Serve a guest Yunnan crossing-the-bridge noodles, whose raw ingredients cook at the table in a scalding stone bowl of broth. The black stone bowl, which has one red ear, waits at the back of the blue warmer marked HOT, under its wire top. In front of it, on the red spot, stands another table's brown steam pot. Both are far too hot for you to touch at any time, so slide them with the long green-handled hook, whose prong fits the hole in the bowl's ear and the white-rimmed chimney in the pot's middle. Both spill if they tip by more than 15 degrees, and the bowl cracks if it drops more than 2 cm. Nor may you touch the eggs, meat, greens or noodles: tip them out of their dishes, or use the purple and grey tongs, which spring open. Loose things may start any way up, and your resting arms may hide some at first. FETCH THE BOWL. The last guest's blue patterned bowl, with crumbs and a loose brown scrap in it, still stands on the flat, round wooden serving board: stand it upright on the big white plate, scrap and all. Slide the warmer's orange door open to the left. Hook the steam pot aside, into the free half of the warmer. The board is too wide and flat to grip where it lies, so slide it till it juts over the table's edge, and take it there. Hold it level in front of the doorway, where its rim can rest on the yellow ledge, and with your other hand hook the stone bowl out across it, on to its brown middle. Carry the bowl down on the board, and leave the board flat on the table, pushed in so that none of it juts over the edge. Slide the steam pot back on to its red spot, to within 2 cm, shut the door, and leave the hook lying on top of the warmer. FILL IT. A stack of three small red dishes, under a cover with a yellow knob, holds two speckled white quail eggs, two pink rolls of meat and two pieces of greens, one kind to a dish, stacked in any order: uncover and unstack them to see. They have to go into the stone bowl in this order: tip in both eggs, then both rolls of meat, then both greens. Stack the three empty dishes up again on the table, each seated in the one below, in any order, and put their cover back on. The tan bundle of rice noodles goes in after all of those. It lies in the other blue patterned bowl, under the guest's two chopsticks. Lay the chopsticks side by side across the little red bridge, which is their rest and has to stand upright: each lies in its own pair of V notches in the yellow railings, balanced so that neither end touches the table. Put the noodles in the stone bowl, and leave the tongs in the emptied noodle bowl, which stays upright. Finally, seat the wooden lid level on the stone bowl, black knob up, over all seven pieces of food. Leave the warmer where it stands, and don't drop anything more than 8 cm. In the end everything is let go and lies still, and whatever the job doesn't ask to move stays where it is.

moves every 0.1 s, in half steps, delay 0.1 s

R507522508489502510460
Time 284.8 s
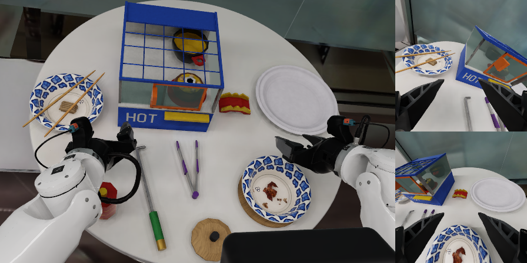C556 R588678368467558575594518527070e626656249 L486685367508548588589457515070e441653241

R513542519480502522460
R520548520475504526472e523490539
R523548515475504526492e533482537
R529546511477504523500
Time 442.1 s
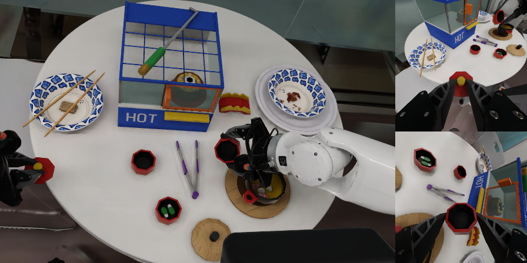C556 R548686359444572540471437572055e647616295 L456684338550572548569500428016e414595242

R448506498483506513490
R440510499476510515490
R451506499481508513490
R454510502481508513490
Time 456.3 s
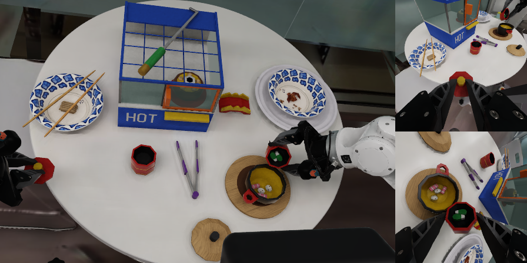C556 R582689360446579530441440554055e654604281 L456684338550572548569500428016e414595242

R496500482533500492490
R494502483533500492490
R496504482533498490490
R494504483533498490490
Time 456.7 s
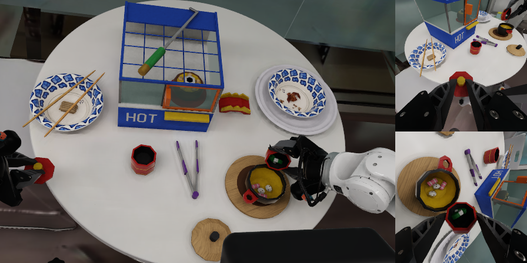C556 R582688358452572550437432537055e656601275 L456684338550572548569500428016e414595242

R496504484533500492490
R496502482533500492490
R496504484533500490490
R492504484533498490490
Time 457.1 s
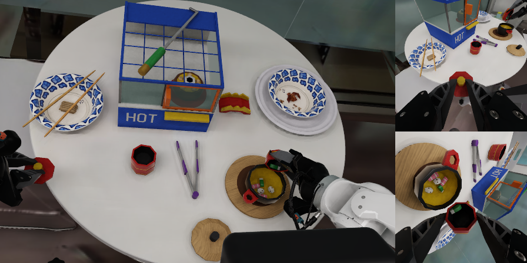C556 R582688356457559568432429518055e656602274 L456684338550572548569500428016e414595242

R490504484533498492490
R493504488533498492490
R496506489533500490490
R498506488533500490490
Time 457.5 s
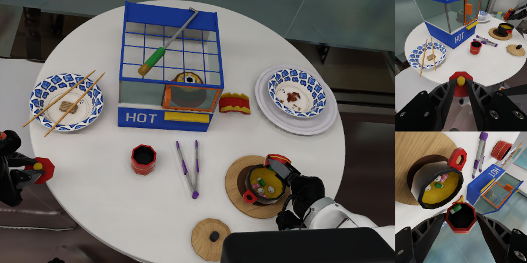C556 R581687354460542582427432499055e655607277 L456684338550572548569500428016e414595242

R497508491518500496490
R501510496
hold
hold
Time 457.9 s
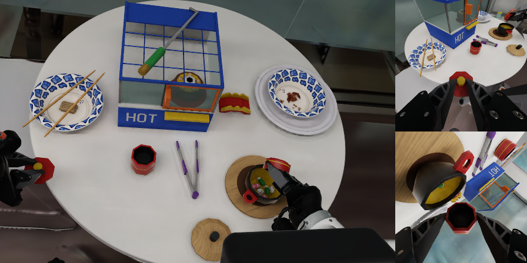C556 R581687353461533586425435491055e654612279 L456684338550572548569500428016e414595242

hold
hold
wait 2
R501500502486500503490
R500498506472500506490
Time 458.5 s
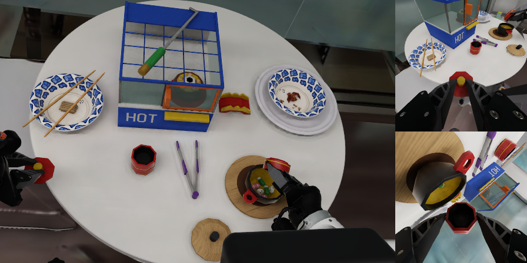C556 R580688353461536585425434493055e654611278 L456684338550572548569500428016e414595242

R502484512471500508490
R502484512472500510490
R502486512471500508490
R502486512471500508490
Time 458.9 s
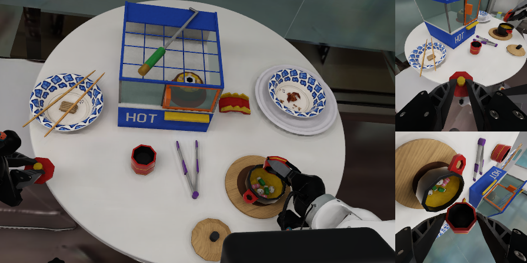C556 R581688354458552575429430509055e656604276 L456684338550572548569500428016e414595242

R491482516472508510490
R482480521472514510490
R450480516471514513490
R432486512471514515490
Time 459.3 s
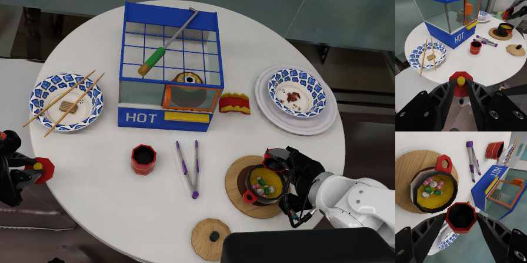C556 R579687356460565564436430531055e655603276 L456684338550572548569500428016e414595242

R425488504473510519490
R433492503472510521490
R436494506471512519490
R432496506471514519490
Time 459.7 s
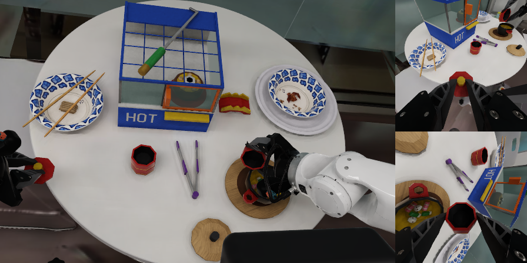C556 R565686357456573552449432552055e652610285 L456684338550572548569500428016e414595242

R427496503473512519490
R426498502476510517490
R446496503483506513490
R447500500483506513490
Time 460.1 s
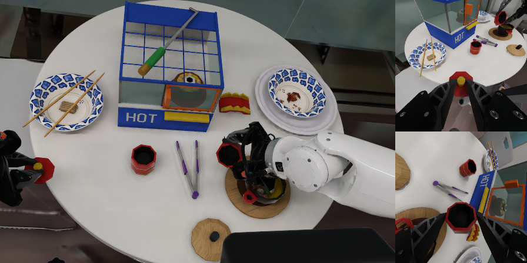C556 R551686356450577541462438569055e646618295 L456684338550572548569500428016e414595242

R437500502480510514490
R440500499481508511490
R441500500480508514490
R434502501475510518490
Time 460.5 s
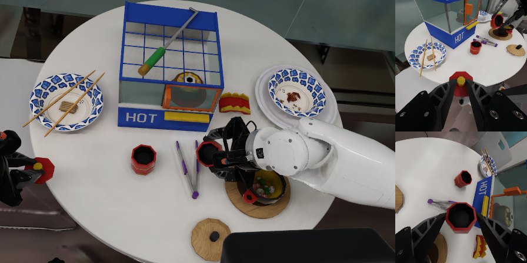C556 R539687356446577533472446579055e640623301 L456684338550572548569500428016e414595242

R451502501483508511490
R452504503481508511490
R438506499473512519490
R433508503471514519490
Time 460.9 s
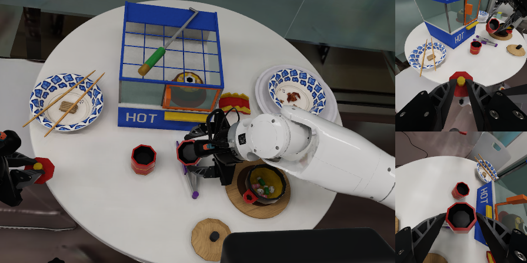C556 R527688356440576524483458589055e632629306 L456684338550572548569500428016e414595242

R437508504471512519490
R441510507472512523490
R448510508477512523490
R468508505485510516490
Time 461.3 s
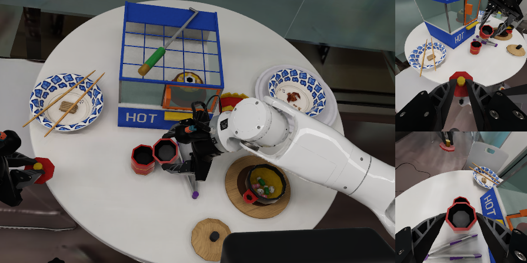C556 R514690356430570515496476597055e624637309 L456684338550572548569500428016e414595242

R474508505487508516490
R472508506487508516490
R477508506486508514490e485510501
R482504504489504510490e490506502
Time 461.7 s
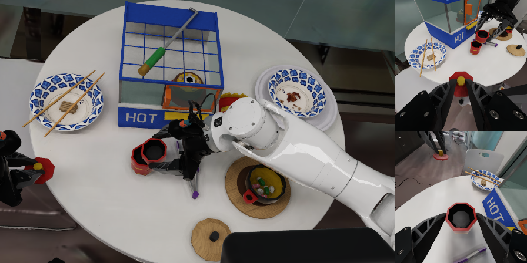C556 R509692357424563512504487599055e620641308 L456684338550572548569500428016e414595242

R488506507493504509490
R487504505491504510490
R491506505491504510490
R491504505493504509490
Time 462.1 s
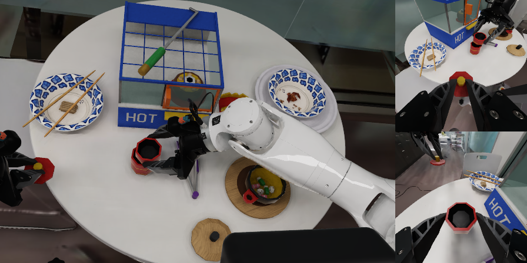C556 R506693358420559510508494599055e618643308 L456684338550572548569500428016e414595242

R491506503493506509490
R489502504493504509490
R492502503496502506490
R496498501
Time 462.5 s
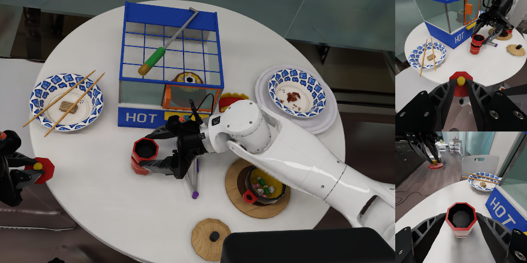C556 R504695358417555510511499599055e617645307 L456684338550572548569500428016e414595242

hold
R499496503
R499496503
R499496503
R498496501
R498496501
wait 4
R500502500
R500508500
R500512500
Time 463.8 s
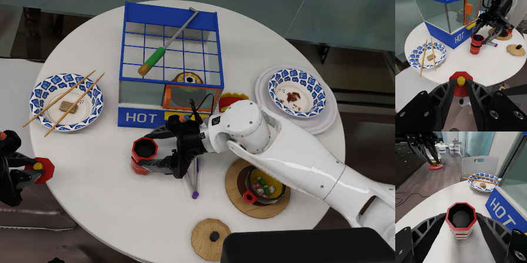C556 R504694358416554510511500599055e616645307 L456684338550572548569500428016e414595242

R502514499
R502514499
R502514499
R502510499
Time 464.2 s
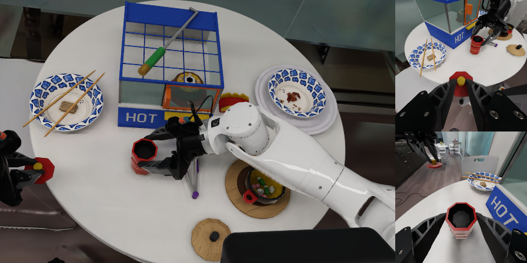C556 R504696359416554510511500599055e616646306 L456684338550572548569500428016e414595242

R502506499
R502504499
R502504499
hold
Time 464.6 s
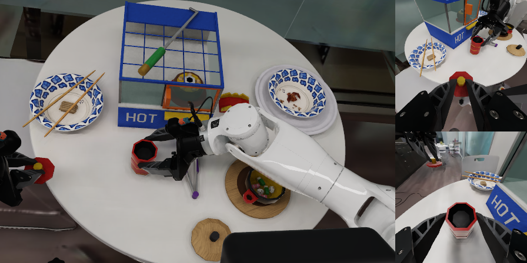C556 R504697358416554510511500599055e616646306 L456684338550572548569500428016e414595242

hold
hold
R500502500499500498515
R500502500499500498515
R500502500500500500513
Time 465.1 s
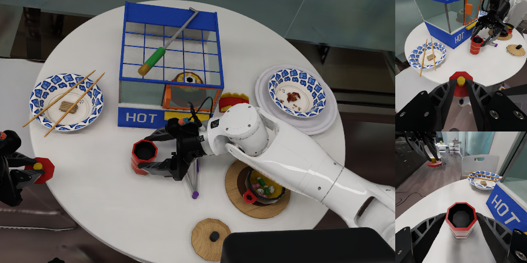C556 R504697358417554510511500599062e616646306 L456684338550572548569500428016e414595242

hold
hold
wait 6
R511484500
R521470499
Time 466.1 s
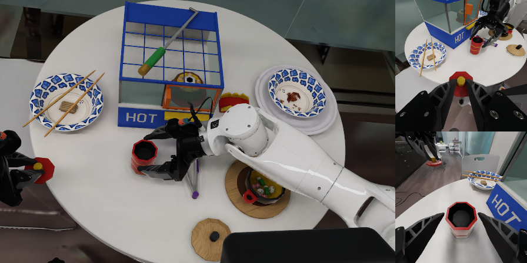C556 R504697358417554510511500599069e616646306 L456684338550572548569500428016e414595242

R529462498
R528462496
R525468497515496495500
R520474497530492489500
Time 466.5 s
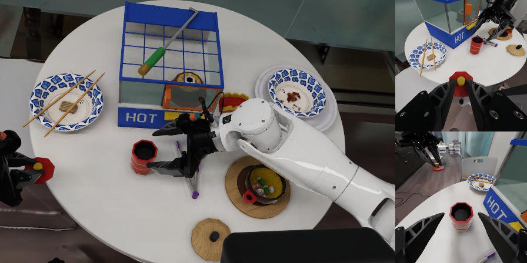C556 R509691358417555510511498599069e621643305 L456684338550572548569500428016e414595242

R520478491536488487500
R523484487536488487500
R523490487533490486500
R520494486533490486500
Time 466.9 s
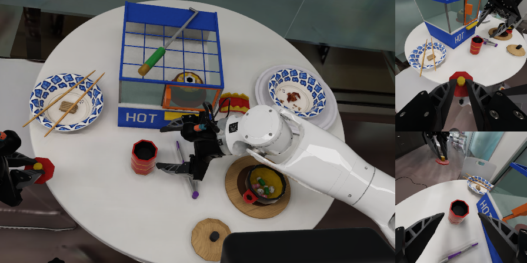C556 R514687357421559519502472596069e627639304 L456684338550572548569500428016e414595242

R520496486534488483500
R522498485532488484500
R522500485532488484500
R524504483534488483500
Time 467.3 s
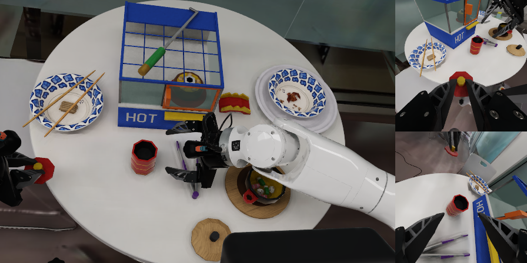C556 R518686355426561528490449586069e632635302 L456684338550572548569500428016e414596242

R521504482529492485500 L528496511
R520504484521494488500e518478496 L557494522500502500490
R517504487520492491500e516480498 L575488530502506499490
R512504493512494493500 L545492520
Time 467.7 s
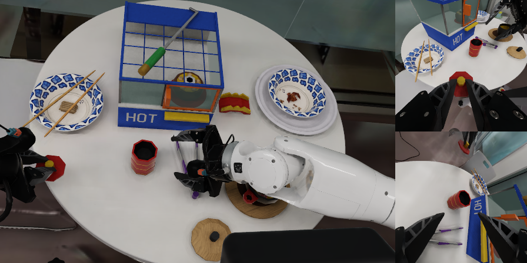C556 R522687352430562537480434573069e636631301 L463684340550573547569500428016e414598244

R511504490512496493500 L545492518501504497490
R514502493520494491500 L557496522
R517504487521492488500 L574492526502504499490
R512504491512496491500 L546492515
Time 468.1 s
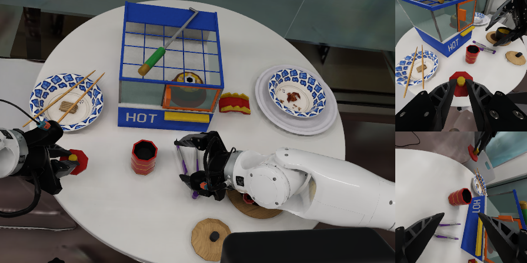C556 R525688351432561541473427563069e638630300 L474683344551572547567500426016e414602250

R508502493512496493500 L546494515502504499490
R512502493520494491500 L557498522
R515504488522494490500 L575496524499506498490
R510502492512496493500 L544496516
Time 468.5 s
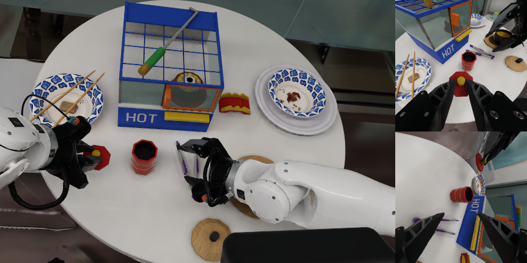C556 R527688350435559547466422552069e639629299 L485683348552573545566500425016e415607257

R508504493510496492500 L542500521
R511502494517496489500 L553508528502502499490
R511504490519496489500 L570506528
R508502493512496491500 L537506519
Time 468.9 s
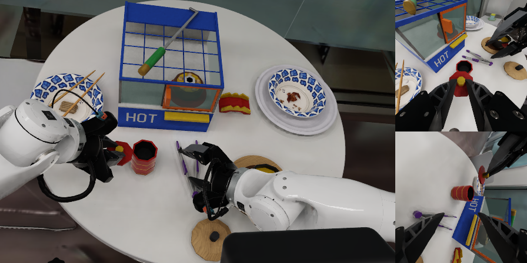C556 R528688349437558552459418541069e639628299 L496684352553572544564500423016e417612265

R509502495510496492500 L531508516500502500490
R508500497512498491500 L531512521499502503490
R508504493510498492500 L535512519500504500490e519530529
R502500495509498495500 L523510517e516526520
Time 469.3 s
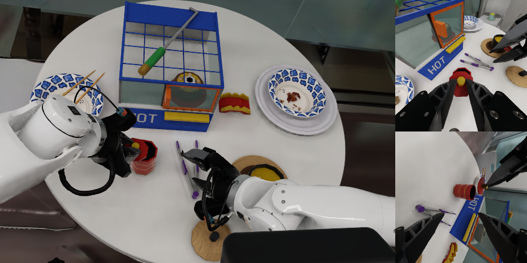C556 R530689348439557555453418533069e639628299 L503686356554572543562500422016e420617272

R503500497507498495500 L519508512
R501500496505498496500 L517506511500502500490
R503500497503500497500 L514506510
R501500497503500497500 L510504509
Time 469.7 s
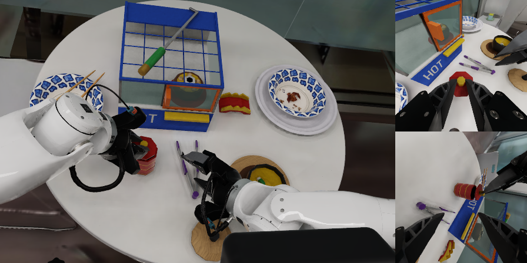C556 R530689348440556558450418528069e639628299 L507687358555572543561500421016e423620275

L506504504
R502500495514496491500
R508500493528494483500
R506502487531492480500
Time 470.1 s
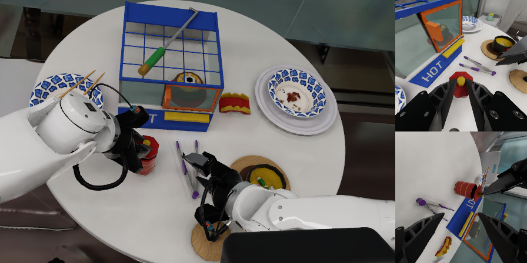C556 R531689348442554562445419520069e639628300 L508688359555572543561500421016e424621276

R504502488530492478500
R502502493517496487500
R501504496
hold
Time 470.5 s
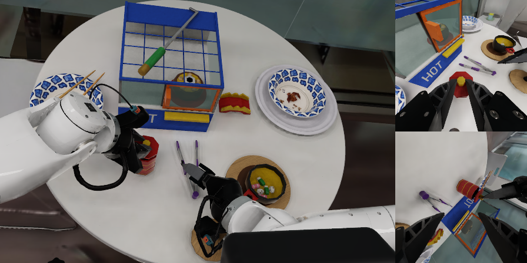C556 R532689346445549568436423504069e636629302 L508688359555572543561500421016e424621276

hold
hold
R501500502500500500460 L500504500
R501500502500500500460 L500510500
R500500500500500500467 L500512500
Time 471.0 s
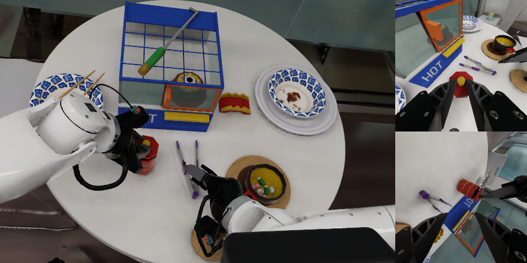C556 R532689346445549568436423504046e636629302 L508688359555572543561500421016e424621276

R500500500500500500486 L499514496
R500500500500500500495e505510485 L499514496
Re506512483 L501514496
R505502502 L501510497
